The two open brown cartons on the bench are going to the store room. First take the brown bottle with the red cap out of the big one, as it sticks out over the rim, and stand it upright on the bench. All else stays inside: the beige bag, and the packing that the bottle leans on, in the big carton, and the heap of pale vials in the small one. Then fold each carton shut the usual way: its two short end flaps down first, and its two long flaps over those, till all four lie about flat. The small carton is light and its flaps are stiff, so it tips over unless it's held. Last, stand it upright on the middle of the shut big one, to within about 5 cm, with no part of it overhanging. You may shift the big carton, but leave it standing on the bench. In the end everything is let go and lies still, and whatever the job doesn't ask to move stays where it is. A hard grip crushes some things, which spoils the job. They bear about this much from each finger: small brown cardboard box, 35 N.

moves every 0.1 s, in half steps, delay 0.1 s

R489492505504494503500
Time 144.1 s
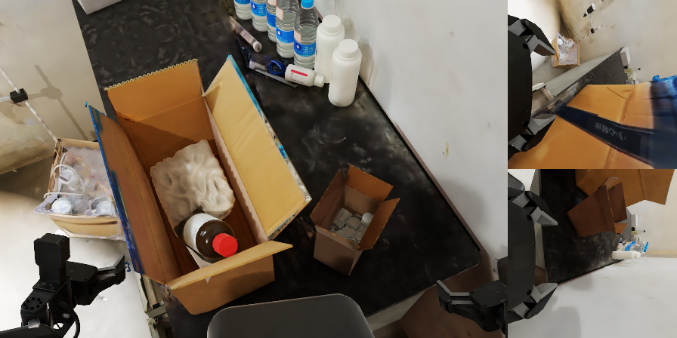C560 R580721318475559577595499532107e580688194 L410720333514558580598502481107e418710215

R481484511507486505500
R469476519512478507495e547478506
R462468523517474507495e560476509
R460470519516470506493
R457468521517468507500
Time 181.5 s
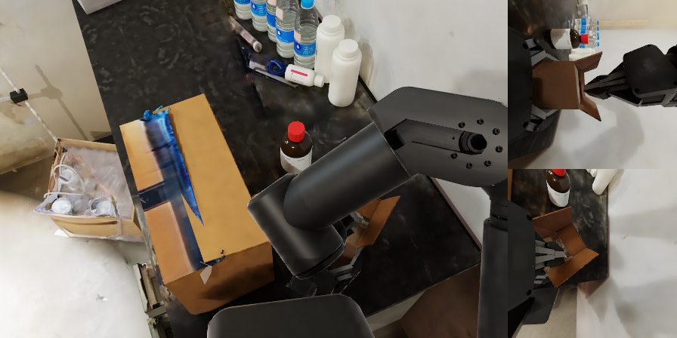C560 R533706338545587522539503408000e551602313 L530724338555495583584499445084e423716257

R494480505
R495484503
R496486502503500501500
R496490502
R496490502
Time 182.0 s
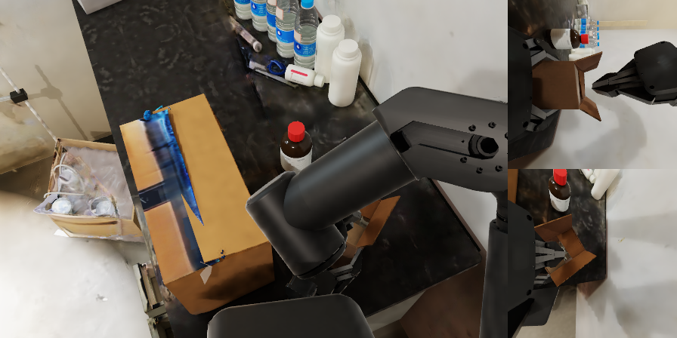C560 R532702339544586524540505408000e552599311 L530724338555495583584499445084e423716257

R496490502
R496490502501500502500
R498492501
hold
hold
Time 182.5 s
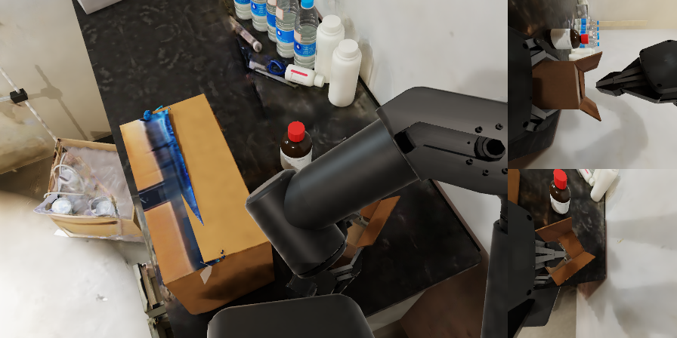C560 R532700339544586524540505408000e552597310 L530724338555495583584499445084e423716257

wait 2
R484494512502496504500
R468486526500494504500
R459478535501494506500
R458476538503494507500
R457486539503492507500e502510508
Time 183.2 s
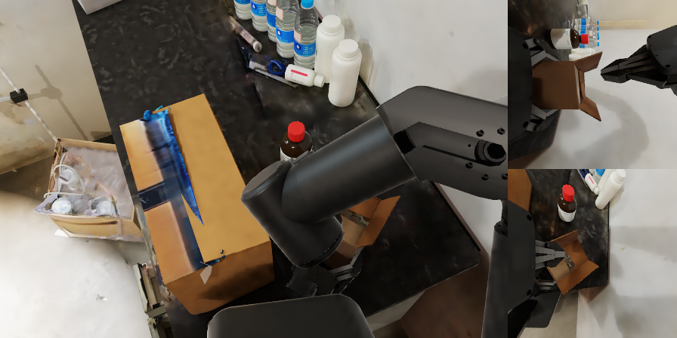C560 R525697345539588526544507410000e551596309 L530724338555495583584499445084e423716257

R456496542503490505500e502522519
R464524531498492505500
R470544526498492505500
R486554516496494502500
R499554507496496500500e509552533
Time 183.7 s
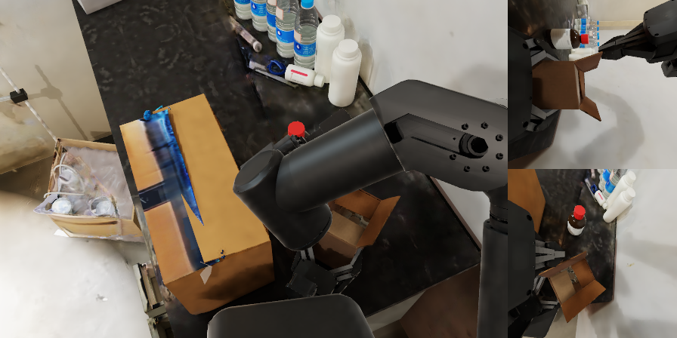C560 R515701354532590530550511414000e551601312 L530724338555495583584499445084e423716257

R519526493e531534523
R532504475
R537488475497500499500
R541486475
R547498473496500497500
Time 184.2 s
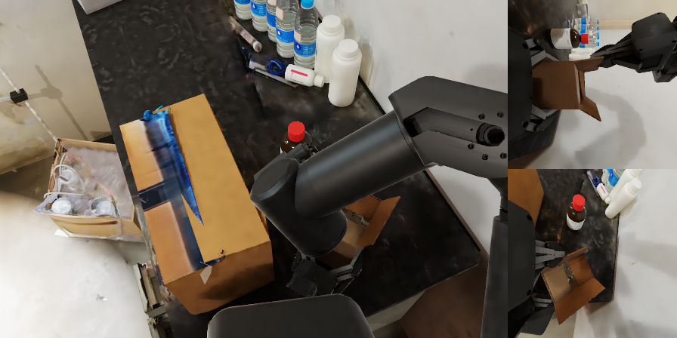C560 R521704351532590529552509415000e557605315 L530724338555495583583500445084e423716257

R549508474
R548520475496502495500e534514506
R548528475495502494500
R537536475494502496500
R532538478494502496500
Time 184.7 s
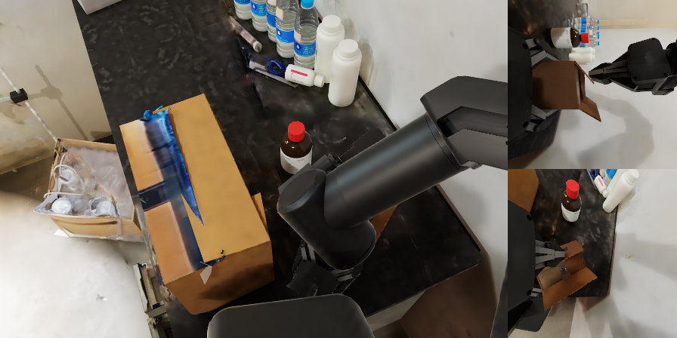C560 R529706347532590529554508416000e565605315 L530724338555495583583500444084e423716257

R538514473493502495500
R544486467493504495500
R551456464
R550436471
R550446471
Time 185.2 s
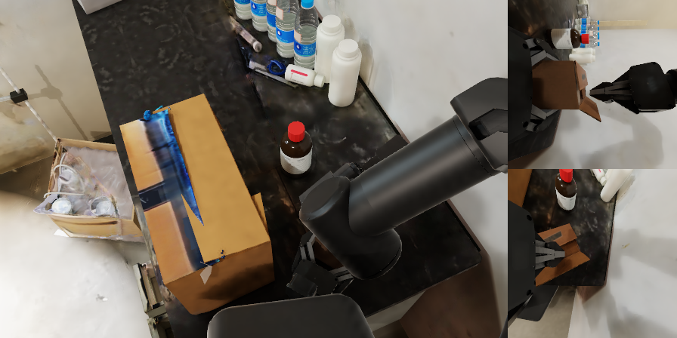C560 R539703339535590525553503415000e572602312 L530724338555495583583499445084e423716257

R549460472
R548492470e536476465
R547514473500500500500e527490478
R537532480495498498500
R524542486493498499500
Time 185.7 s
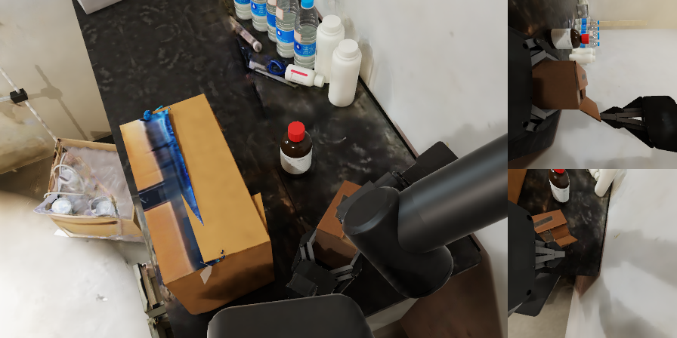C560 R551699333534590525553504415000e582595303 L530724338555495583583499445084e423716257

R497526504
R474504515
R459490526
R458490527
R452490530
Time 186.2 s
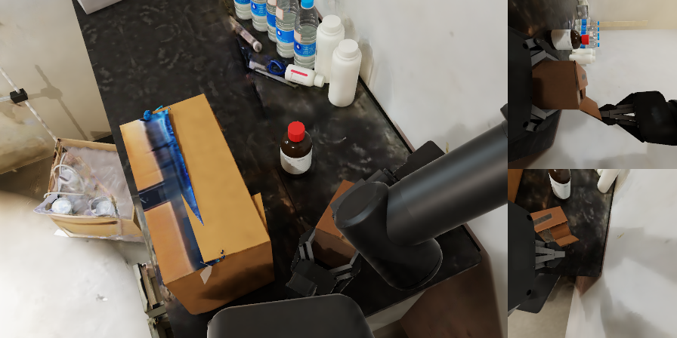C560 R548702335535591523553500415000e578597306 L529724339554495584584500445084e423715257

R451490533499500503500 L503498496
R452502530 L503498496
R454510529499498503500 L503498496
R468508520 L503500496
R477514513 L505500496
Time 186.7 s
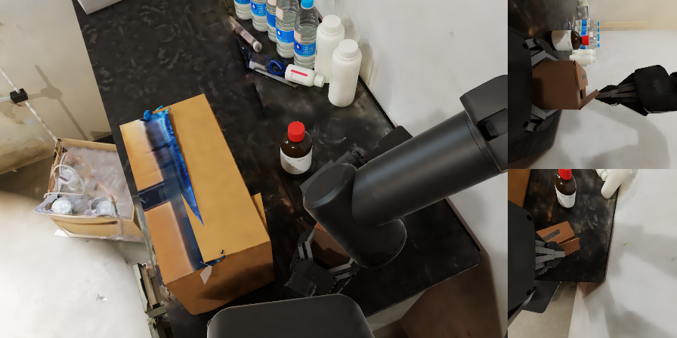C560 R538702340535591520552498415000e570598309 L529724339554495584584500446084e423715257

R482522509 L505498496
R484526508499498503500 L505498496
R487524504 L505498496
R490520503 L503498496
R494518501 L503498496
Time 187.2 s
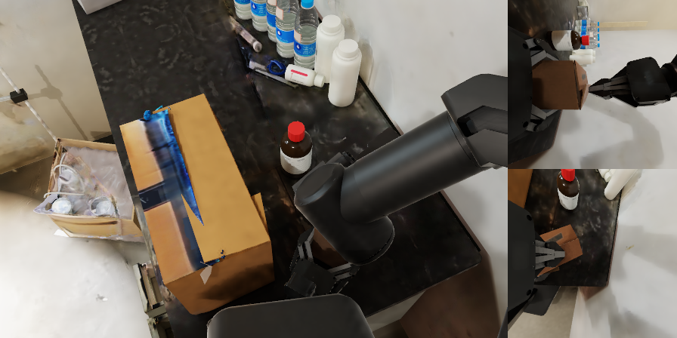C560 R535706342534592520553499415000e568601312 L529724339554495584584500446084e423715257

R496516500e506520513 L505498496
R497514499e506522513 L505498496
R497516495 L503498496
R497516495 L503498496
R498516496 L504498498
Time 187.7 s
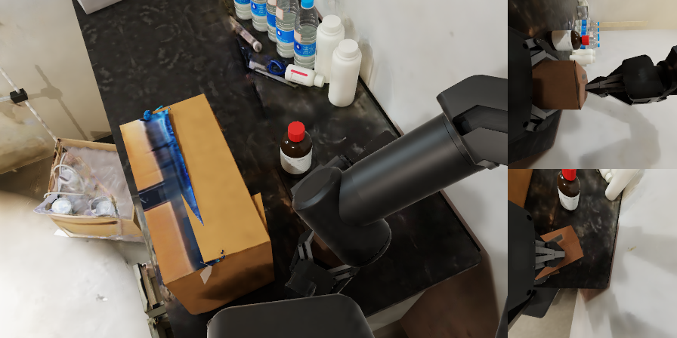C560 R535708343534592521553500415000e568604314 L529724339554495584584500446084e423715257

R498514496 L504498498
R500512496 L504498498
R500510496 L504498498
R498510496 L504498498
R498510496 L504498498
R500510496 L504498498
R500510496 L504498498
R498510496 L504498498
R499488498496500502500 L504498498
R500464500 L504498498
R510454526495508504500
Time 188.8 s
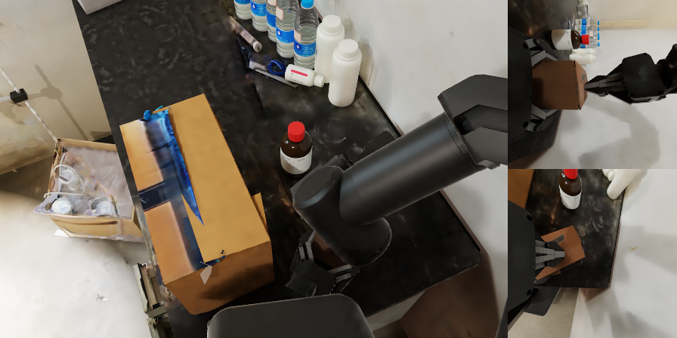C560 R534707342533592519553499415000e569604314 L530724338555495583583500445084e423715257

R516456552495512509500 L497498504
R521464557495514509500 L496498502
R521466557496512506500 L496498502
R520466559496510506500
R520468555498510505500
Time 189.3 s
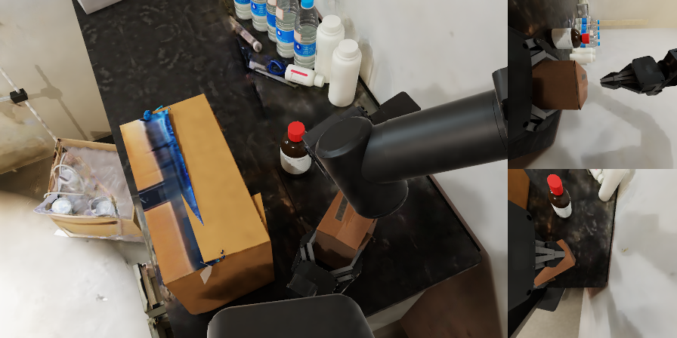C560 R538698353528595511546497411000e576599309 L530724338555495583583500445084e423715257

R521470552499508503500 L498474501
R520470555499504503500 L498450501
R520472550 L497428499504496500490
R517476540499504503500 L493422499506492504490
R515478535 L494422496506492504490
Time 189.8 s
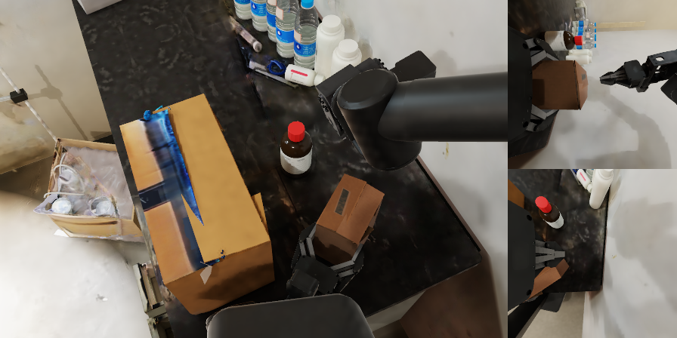C560 R542690366526596509543496410000e579599308 L529715338553496585585501447084e421715257

R516478537 L493424499507492501490e506504495
R515482531499502503500 L492432502504492500490e511504495
R512486525 L492444502502494499490
R510490522 L494454501503496501490
R507494514500502500500 L496466502
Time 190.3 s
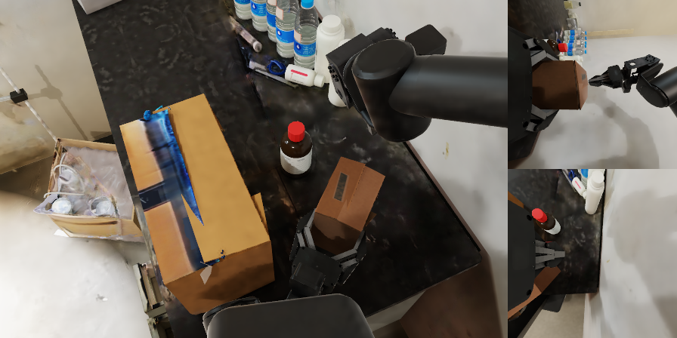C560 R545685374524597508542497409000e580600308 L527699337547494588588505453084e422715257

R507494514 L497470504
R507494514498502501500 L495474504502498499490
R506494513 L495476504
R505496511e490494498 L496482502
R504498509e490492498 L497484504502498499490
